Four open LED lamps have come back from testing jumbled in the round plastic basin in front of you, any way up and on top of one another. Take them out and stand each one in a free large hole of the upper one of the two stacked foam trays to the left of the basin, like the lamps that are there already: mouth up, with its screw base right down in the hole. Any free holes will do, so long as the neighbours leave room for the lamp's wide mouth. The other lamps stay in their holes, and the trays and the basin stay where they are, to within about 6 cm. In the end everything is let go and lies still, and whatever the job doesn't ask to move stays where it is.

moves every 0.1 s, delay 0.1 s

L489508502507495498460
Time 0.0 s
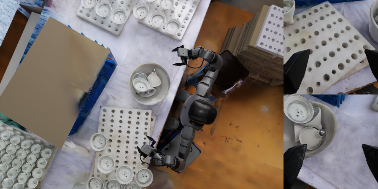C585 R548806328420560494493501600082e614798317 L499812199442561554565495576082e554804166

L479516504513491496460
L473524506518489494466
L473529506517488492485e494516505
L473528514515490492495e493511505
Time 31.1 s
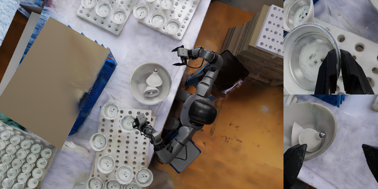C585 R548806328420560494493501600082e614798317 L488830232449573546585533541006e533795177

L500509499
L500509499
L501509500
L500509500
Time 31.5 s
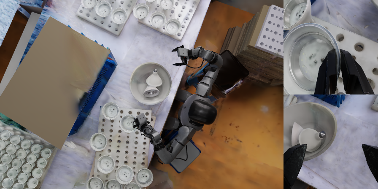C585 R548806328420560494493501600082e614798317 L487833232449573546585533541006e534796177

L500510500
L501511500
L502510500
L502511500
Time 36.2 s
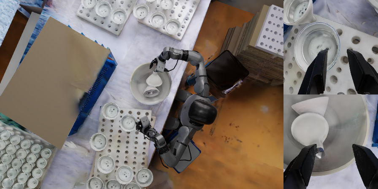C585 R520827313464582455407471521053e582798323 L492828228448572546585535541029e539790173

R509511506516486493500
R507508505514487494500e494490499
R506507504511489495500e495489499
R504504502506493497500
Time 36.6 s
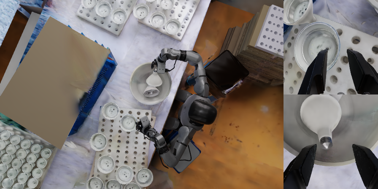C585 R523831315478592467403477502053e580797323 L492828228448572546585535541029e539790173

R504504500504495498500
R502501501505494498500
R502501502507493498500
R502502502508492498500
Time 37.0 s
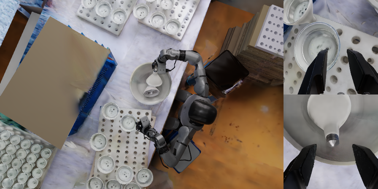C585 R525834315484594470402482495053e579795323 L492828228448572546585535541029e539790173

R501501502506494498500e497491499
R499498500504496500500e497491499
R498497499
R499499498
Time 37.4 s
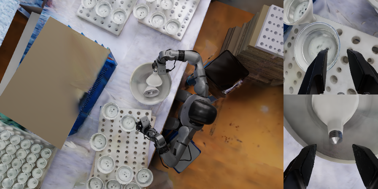C585 R526835317488596476402485489053e578794323 L492828228448572546585535541029e539790173

R498496497
R497496497
R497496498
R498497499
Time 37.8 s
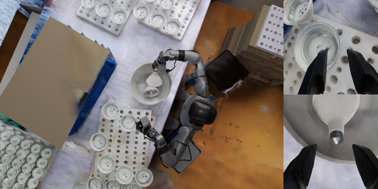C585 R526834316487596475402484489053e579794323 L492828228448572546585535541029e540790173

R499498499
hold
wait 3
R497511498497500500500
R495521495495500500500
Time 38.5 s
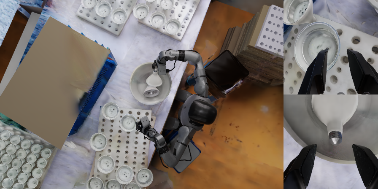C585 R525835316487596474402483488053e578795323 L492828228448572546585535541029e540790173

R495526495495500500500
R497524497497500500500
R498517499
R499514499
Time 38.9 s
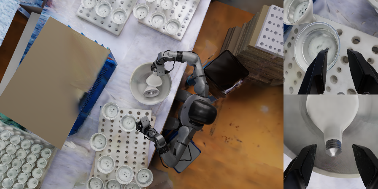C585 R523842314486594469402482489053e577798322 L492828228448572546585535541029e540790173

R500513498
R500513498
R500512498
R500512499
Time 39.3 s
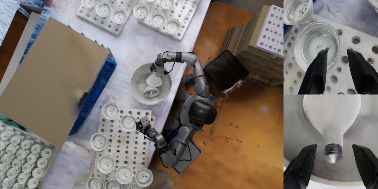C585 R522845313485594469402481489053e576799322 L492828228448572546585535541029e540790173

R501512500e497499499
R501512500e496499499
R502508499
R502506499499500499460
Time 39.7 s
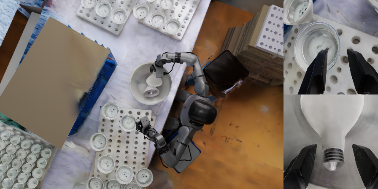C585 R522848313486594470402482489053e575799322 L492828228448572546585535541029e540790173

R501503499499499499460
R501502499499499499460
R501502499499500499469
R501502499500500499469
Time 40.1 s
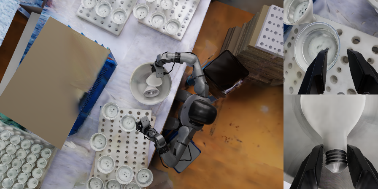C585 R522848313486594469402482489031e575799322 L492828228448572546585535541029e540790173

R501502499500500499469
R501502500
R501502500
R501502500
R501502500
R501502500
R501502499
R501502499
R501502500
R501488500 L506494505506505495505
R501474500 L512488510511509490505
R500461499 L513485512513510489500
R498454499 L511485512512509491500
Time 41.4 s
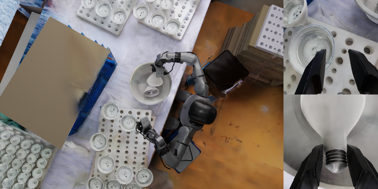C585 R523843313489595470402485489031e575797322 L495825230459572556590523537033e542788173

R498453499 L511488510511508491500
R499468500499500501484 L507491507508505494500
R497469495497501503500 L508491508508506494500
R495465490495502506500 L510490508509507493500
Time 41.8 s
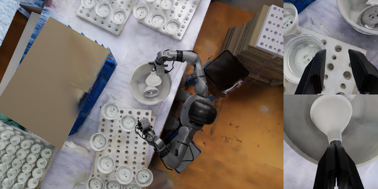C585 R523831312488594469402484489000e575792322 L498822233469569566594512532033e543787172

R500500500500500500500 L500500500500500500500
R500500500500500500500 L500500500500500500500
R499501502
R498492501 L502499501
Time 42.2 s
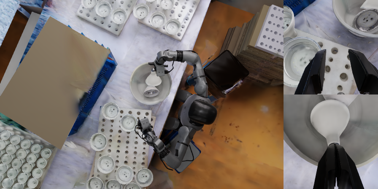C585 R522829311488594468402484490000e575792322 L499821233473568568595508530033e543787172

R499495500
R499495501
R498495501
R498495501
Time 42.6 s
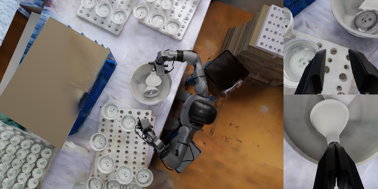C585 R522828311487594468402484490000e575791322 L499821233473567569595508529033e543787172

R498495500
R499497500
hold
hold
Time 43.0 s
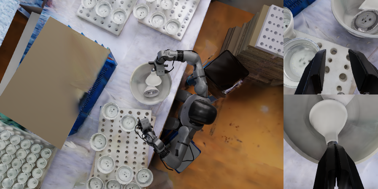C585 R522828311486594468402482490000e576791322 L499821233473567569595508529033e543787172

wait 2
R500504501506498501540
R500507502513496502540
R500507503512497501540
R501509504512497501522
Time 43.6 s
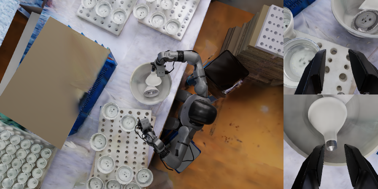C585 R522828311485596475403481485042e576791322 L499821233473567569595508530033e543787172

R500509504513497501509
R500509503512497501500
R500509504513497501500e501492499
R500509505515497502500e501492499
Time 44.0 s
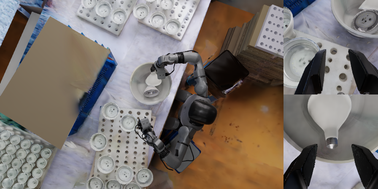C585 R522830312483598487404480479051e577790322 L499821233473567569595508530033e543787172

R501509504513497501500
R503510503507499499500
R501505503503500499500
R501503503
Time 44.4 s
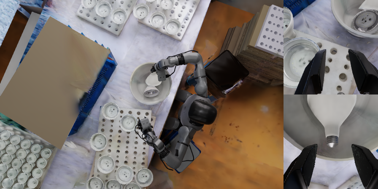C585 R522832312482598496405482474051e577788322 L499821233473567569595508530033e543787172

R501503502
R501503502
R501503502
R500502501
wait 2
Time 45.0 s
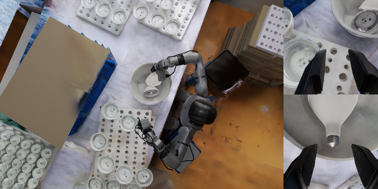C585 R522833312483598497405482474051e577789322 L499821233473567569595508530033e543787172

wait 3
R499514501
R497525501500501499500
R496526501
R495521501
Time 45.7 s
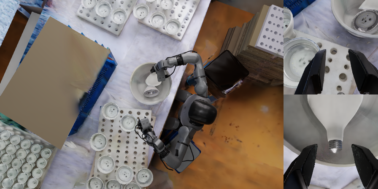C585 R522840312484599497405484475051e576791322 L499821233473567569595508530033e543787172

R496518502
R497516501
R497511501
R497509501
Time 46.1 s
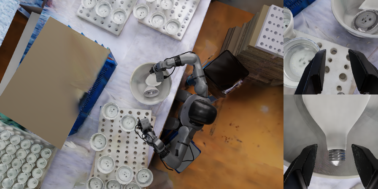C585 R521845312484599497405484475051e574793321 L499821233473567569595508530033e543787172

R497508500
R498508500
R498507500
R498507500
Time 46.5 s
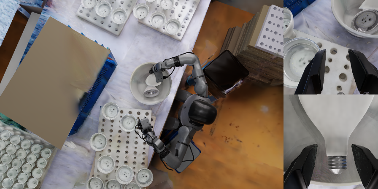C585 R520849312484599497404484475051e573795321 L499821233473567569595508530033e543787172

R498506500
R499503500500500500460
R500501500500500500460
R500500500500500501462
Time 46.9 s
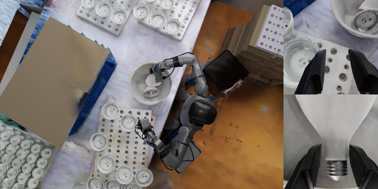C585 R519850313484599498404483476032e573796321 L499821233473567569595508530033e543787172

R500500499500500500469
R500500499500500500469
R500500499500500500469
hold
hold
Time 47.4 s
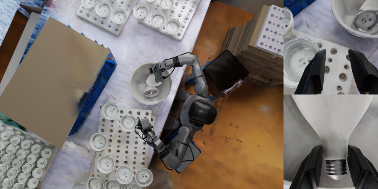C585 R519850313484599498404483476032e573796321 L499821233473567569595508530033e543787172

hold
hold
R500487500 L502496500504503497500
R500473500 L505492499507505494500
R499461500 L505490498508506493500
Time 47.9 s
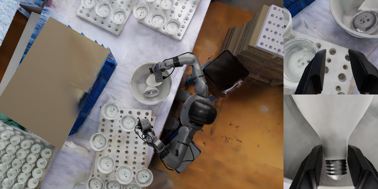C585 R520847313485599499404485476032e573794321 L500820233477566572596504527033e544787172

R498456499 L505490499508506493500
R499457498 L504491499508506494500
R498457495497500502490 L504492498507505494500
R496457490496501503490 L504492498507505494500
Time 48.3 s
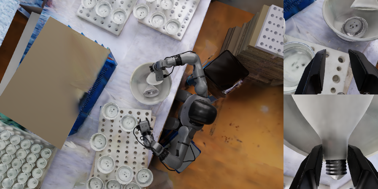C585 R520833313484599499404484476032e574789321 L502817232487560579598494520033e544786172

R495456488495502504490 L505492499507505494500
R493464479491504507490 L505491499508505494500
R490472471488505510490 L506490499509506493500
R490481471488505510490 L505491499507505494500
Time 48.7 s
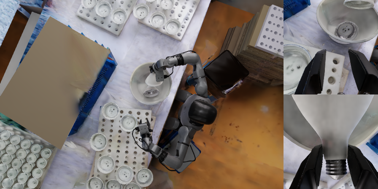C585 R518821307478597491405477480032e574785320 L504814232496554584598486514033e544786172

R488485467487505512490 L505491499508506493500
R487488463486506513490e499496499 L506490500509506492500
R489491468488505510490e498496499 L505491500507505494500
R490494468488505509490 L505491499507505494500
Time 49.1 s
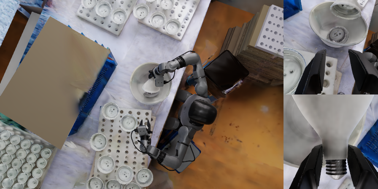C585 R514817294464591478408461491032e573785320 L505811231507546588597476505033e543788172

R488496466487506510490 L506490499508506493500
R490496470489505509490 L505491499508505494500
R489493469488505510490 L505490500508506494500
R487493467487506512490 L506489500509506493500
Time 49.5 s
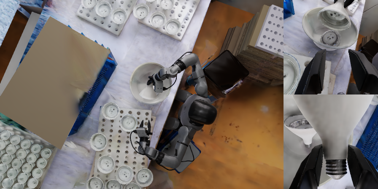C585 R511817283454583468412452502032e570786319 L507808230516537591595469497033e542789172

R489493471489505510490 L505491499507505494500
R489493472489506510490 L503494499504503497500
R488492473489506511490 L502497501502502498500
R489493472489505510490 L501498501
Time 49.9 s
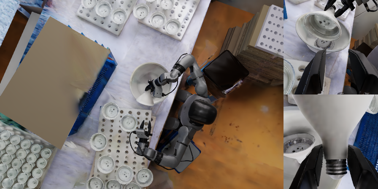C585 R508817271444573460418444514032e566790318 L508807230520533592593465492033e541790173

R493492483493504507490 L501499501
R493492488494504507490e490512495 L501499501
R493493489495503507490e491513495 L501499501
R492493488495503507490 L501499501
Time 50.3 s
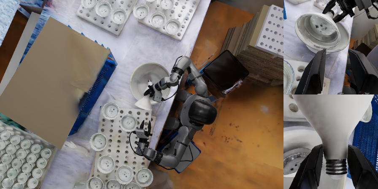C585 R507817266440568457421442520032e562793316 L508807230520532592593465492033e541790173

R492490491496503507490
R493492492496503506490
R495494493496502505490
R495494492496502504490
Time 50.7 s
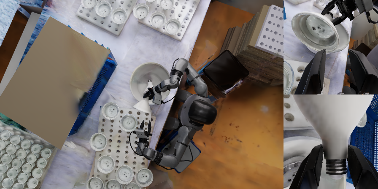C585 R505816263435562457425439525032e560797314 L508807230520532592593465492033e541790173

R495494493497502504490
R495494493497502504490
R497495497498501504490
R498495499498501503490
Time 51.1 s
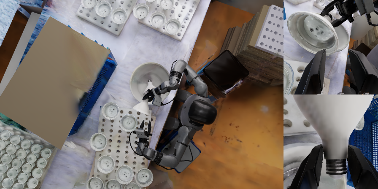C585 R504816261433560456427438527032e558798313 L508807230520532592593465492033e541790173

R498494500
R497494500
R498495500
R498495500
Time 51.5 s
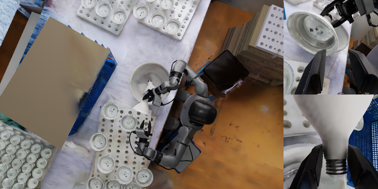C585 R504816261432559456427437528032e558799313 L508807230520532592593465492033e541790173

R498496500
R499497500
hold
hold
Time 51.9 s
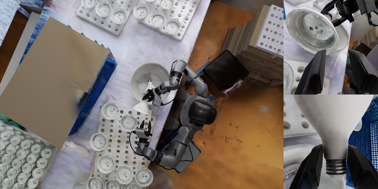C585 R504815261432558456428437529032e558799313 L508807230520532592593465492033e541790173

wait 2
L503504511500498501500
L505507520
L507508523500497501500
L505506520
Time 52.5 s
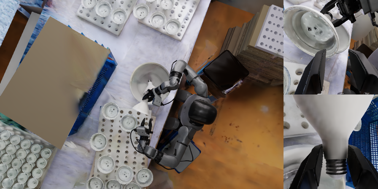C585 R504815261431558456428437529032e558799313 L509809235518532593594465494033e541790173

L503505513
L501503511
L501503509500498501500
L502503509
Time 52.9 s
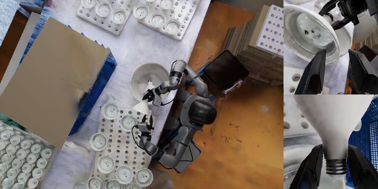C585 R504815261431558456428437529032e558799313 L510810240517532593594465495033e540791173

L502502508
L501502508500498501500
L501502508
L501502508
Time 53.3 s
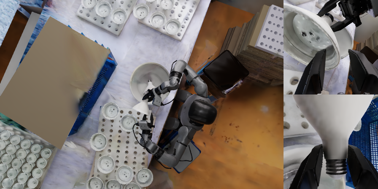C585 R504815261431558456428437529032e558799313 L511811243515533593594466497033e540792173

L500501505499499501466
L500500502499499501466
L499500500500499500480
L501499500501500500492
